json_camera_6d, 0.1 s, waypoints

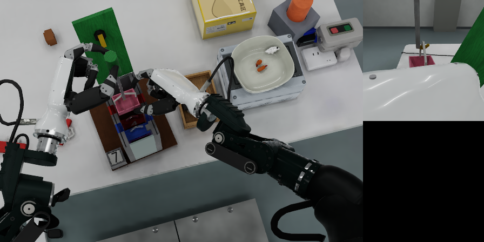R -102 -47 989, -96 26 10, -22 -93 28, 42, tips -27 118 161, -31 181 177, -33 125 126, -53 131 115, -72 137 105. L -116 -101 770, 89 -46 2, -45 -87 21, 20, tips 29 121 194, 31 179 204, 39 130 153, 60 135 147, 81 139 140. Camera 1118, 0 -29 -96
{"right": {"position": [-0.102, -0.047, 0.989], "rotation": [-0.168, -0.249, -0.954, -0.224, -0.933, 0.283], "gripper": 0.042, "thumb": [-0.027, 0.118, 0.161], "index": [-0.031, 0.181, 0.177], "middle": [-0.033, 0.125, 0.126], "ring": [-0.053, 0.131, 0.115], "little": [-0.072, 0.137, 0.105]}, "left": {"position": [-0.116, -0.101, 0.770], "rotation": [0.083, 0.196, 0.977, -0.451, -0.867, 0.212], "gripper": 0.020, "thumb": [0.029, 0.121, 0.194], "index": [0.031, 0.179, 0.204], "middle": [0.039, 0.130, 0.153], "ring": [0.060, 0.135, 0.147], "little": [0.081, 0.139, 0.140]}}

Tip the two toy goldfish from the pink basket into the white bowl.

{"right": {"position": [-0.102, -0.046, 0.989], "rotation": [-0.170, -0.249, -0.954, -0.224, -0.933, 0.283], "gripper": 0.022, "thumb": [-0.027, 0.118, 0.161], "index": [-0.031, 0.181, 0.177], "middle": [-0.033, 0.125, 0.126], "ring": [-0.053, 0.131, 0.115], "little": [-0.072, 0.137, 0.105]}, "left": {"position": [-0.117, -0.102, 0.767], "rotation": [0.084, 0.194, 0.978, -0.450, -0.868, 0.210], "gripper": 0.000, "thumb": [0.030, 0.120, 0.194], "index": [0.031, 0.177, 0.204], "middle": [0.039, 0.130, 0.153], "ring": [0.060, 0.135, 0.147], "little": [0.081, 0.139, 0.140]}}
